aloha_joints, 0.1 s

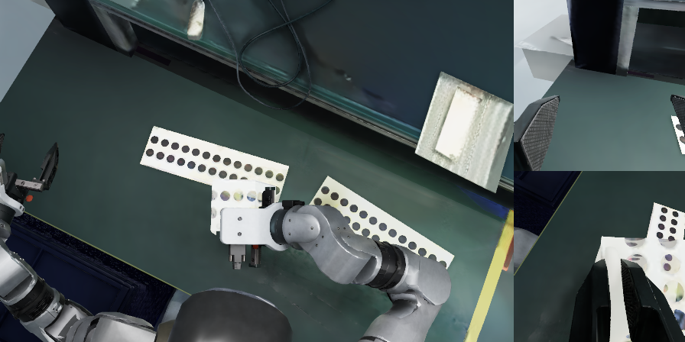R joints -67 -36 37 -37 43 71 40, 189 59 162, -6 72 -69, 97 21 14, 9. L joints -3 34 68 -21 -10 55 -59, 238 392 182, 96 5 -26, 6 -100 1, 82. Camera 101 -6 959, 22 5 -97, 24 -97 0
[-0.050, 0.602, 1.180, -0.365, -0.177, 0.964, -1.037, 1.00, -1.171, -0.628, 0.646, -0.654, 0.746, 1.238, 0.706, 0.11]

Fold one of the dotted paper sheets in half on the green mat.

[-0.050, 0.602, 1.180, -0.365, -0.177, 0.964, -1.037, 1.00, -1.164, -0.674, 0.611, -0.704, 0.780, 1.264, 0.718, 0.00]
